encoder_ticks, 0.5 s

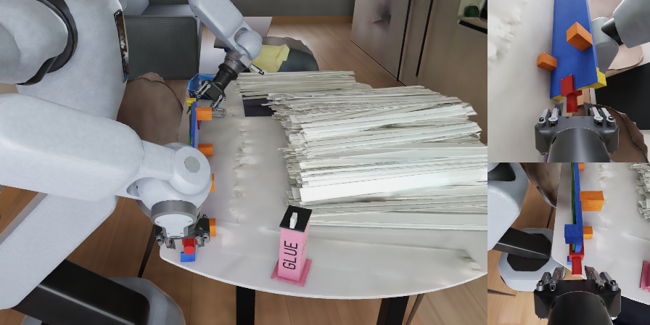R joints -11 -10 -48 119 30 0 -59, 241 -278 67, 0 55 -83, 100 1 1, 45. L joints 124 31 -46 -82 -60 0 86, 237 347 74, -61 -49 -62, -71 0 70, 45. Camera 300 -928 604, 7 87 -48, 100 -7 1
1923,1932,1499,3404,2388,2047,1377,45,3463,2404,1530,1113,1369,2048,3024,45

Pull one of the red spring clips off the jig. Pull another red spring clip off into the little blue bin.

1925,1937,1505,3400,2389,2037,1370,42,3471,2410,1528,1121,1365,2052,3025,41
